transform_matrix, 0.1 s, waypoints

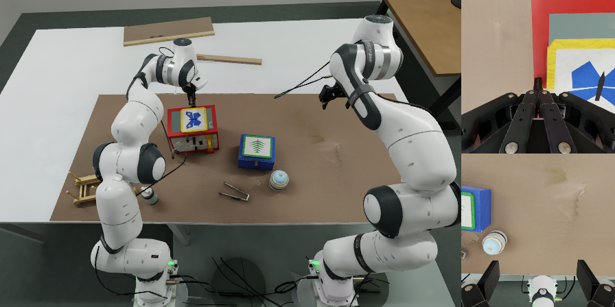R 507 -350 379, -6 0 -100, 3 -100 -1, 87. L 684 232 198, -1 1 -100, -100 -10 1, 0. Camera -143 49 1130, 51 0 -86, 0 -100 -1
right matrix: 0.998 0.027 -0.055 0.507 0.027 -1.000 0.004 -0.350 -0.055 -0.006 -0.998 0.379; gripper: 0.087
left matrix: 0.098 -0.995 -0.007 0.684 -0.995 -0.098 0.011 0.232 -0.011 0.006 -1.000 0.198; gripper: 0.000

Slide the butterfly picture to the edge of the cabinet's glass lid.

left matrix: 0.111 -0.994 -0.004 0.639 -0.994 -0.111 0.004 0.232 -0.004 0.003 -1.000 0.197
